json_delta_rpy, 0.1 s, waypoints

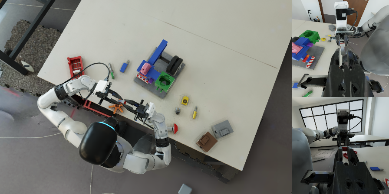R 216 16 239, 0 96 30, 99 3 -12, 16. L 213 43 238, -1 -95 -30, -99 -3 13, 20. Camera 27 -169 1398, 21 9 -97, 41 -91 0

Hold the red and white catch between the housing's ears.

{"right": {"position": {"x": -0.4, "y": -1.0, "z": 0.3}, "rotation": {"roll": 0.3, "pitch": 0.1, "yaw": -0.4}, "grip": 0.00}, "left": {"position": {"x": 1.9, "y": 1.0, "z": -0.7}, "rotation": {"roll": -0.2, "pitch": -0.1, "yaw": -0.1}, "grip": 0.24}}
